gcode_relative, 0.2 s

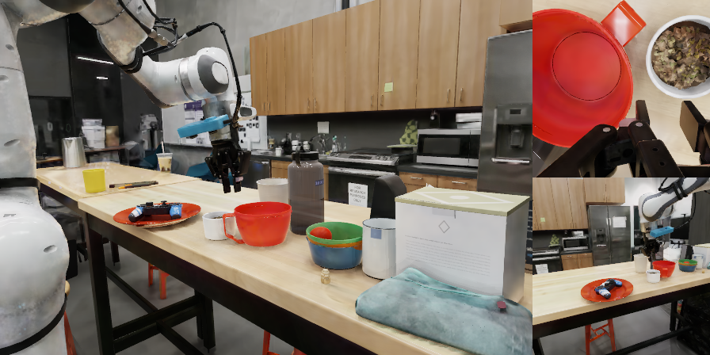R 530 48 122, -3 -14 -99, 5 99 -14, 32. Camera -180 -481 282, 85 51 -15, 51 -86 -4

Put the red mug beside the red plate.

G91 G1 X-0.4 Y-5.8 Z0.7 A0.0 B-0.2 C1.1 S32.0
